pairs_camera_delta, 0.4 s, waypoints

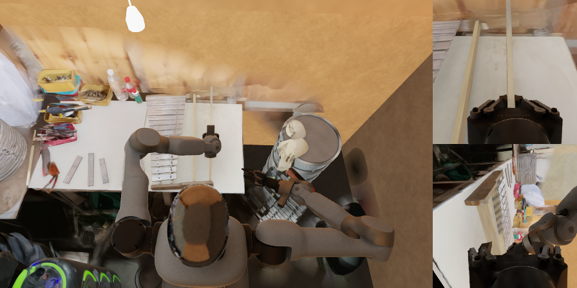R 138 145 1292, -86 -29 42, -21 -54 -81, 74. L -32 -62 1525, -1 -24 97, 100 2 2, 13. Camera 1385, 2 -47 -88

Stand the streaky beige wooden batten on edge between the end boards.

R: position x=+0 y=+0 z=+0 rotation rx=-0.1 ry=+0.0 rz=+0.0 grip=+1 | L: position x=-2 y=+11 z=+24 rotation rx=-1.2 ry=-0.1 rz=+0.1 grip=-13
